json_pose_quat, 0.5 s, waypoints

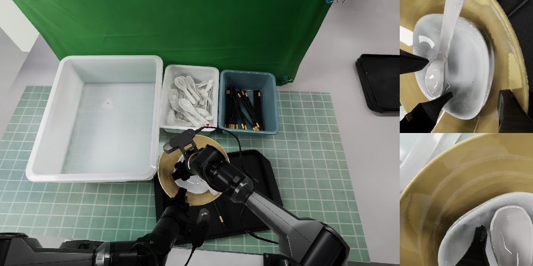R 282 11 168, 27 20 -94, 60 -80 1, 53. L 172 26 160, 61 -15 -78, -75 22 -63, 5. Camera 63 -19 845, 44 1 -90, 6 -100 2
{"right": {"position": [0.282, 0.011, 0.168], "rotation": [0.051, -0.934, -0.313, -0.164], "gripper": 0.053}, "left": {"position": [0.172, 0.026, 0.160], "rotation": [0.210, -0.567, 0.754, -0.258], "gripper": 0.005}}

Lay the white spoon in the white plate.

{"right": {"position": [0.277, -0.009, 0.222], "rotation": [0.062, -0.934, -0.300, -0.186]}, "left": {"gripper": 0.000}}
